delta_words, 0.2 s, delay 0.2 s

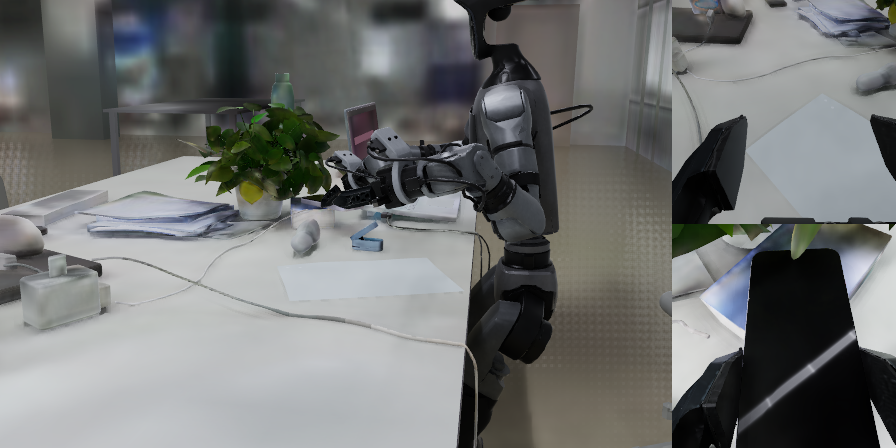R 1 311 1634, -55 61 57, 73 4 68, 71. L 29 203 1121, -79 29 54, 55 -5 83, 80. Camera 373, 0 22 98, 100 0 0

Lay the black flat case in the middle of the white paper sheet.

R right 11 up 8 near 14 tipleft 1 close 40
